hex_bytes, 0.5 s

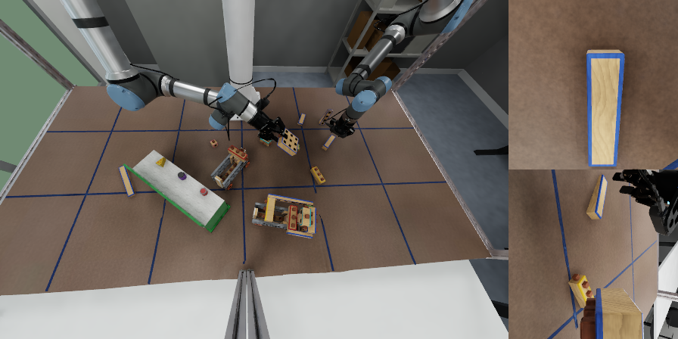R 154 580 426, 80 53 -27, 54 -84 -5, 44. L 535 741 598, 17 96 20, -78 0 63, 46. Camera 809, 4 91 42, 100 -5 0

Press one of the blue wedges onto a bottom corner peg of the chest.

800800800800800800F518308038B9800800800771
